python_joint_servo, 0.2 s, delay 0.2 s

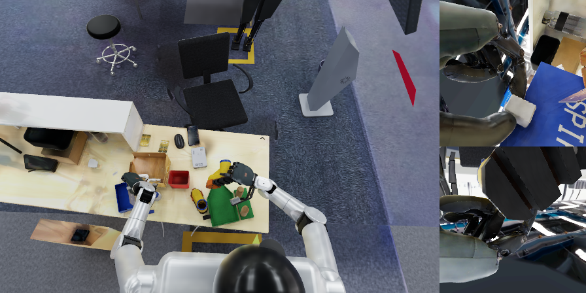R joints -53 -13 71 -65 40 -29 -29, 440 -5 262, 44 68 -59, 1 65 76, 54, tips 23 86 132, 2 163 142, -23 94 76, -48 99 82, -69 120 74. L joints -25 28 -22 -71 -78 -49 34, 428 498 125, -22 73 -65, -95 -32 -3, 15, tips 20 -66 81, 8 -129 135, -18 -101 65, -33 -120 76, -54 -128 64. Camera 46 55 1357, 45 -2 -89, -1 -100 2
right.servo_j([-0.919, -0.221, 1.246, -1.137, 0.705, -0.512, -0.505])
right.gripper.move(0.054)
right.move_thumb(0.023, 0.086, 0.132)
right.move_index(0.002, 0.163, 0.142)
right.move_middle(-0.023, 0.094, 0.076)
right.move_ring(-0.048, 0.099, 0.082)
right.move_little(-0.069, 0.120, 0.074)
left.servo_j([-0.428, 0.488, -0.386, -1.239, -1.370, -0.854, 0.588])
left.gripper.move(0.015)
left.move_thumb(0.020, -0.066, 0.081)
left.move_index(0.008, -0.129, 0.135)
left.move_middle(-0.018, -0.101, 0.065)
left.move_ring(-0.033, -0.120, 0.076)
left.move_little(-0.054, -0.128, 0.064)

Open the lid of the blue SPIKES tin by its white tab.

right.gripper.move(0.005)
right.move_thumb(0.024, 0.085, 0.132)
left.servo_j([-0.449, 0.468, -0.422, -1.202, -1.399, -0.863, 0.604])
left.gripper.move(0.000)
left.move_index(0.008, -0.130, 0.135)
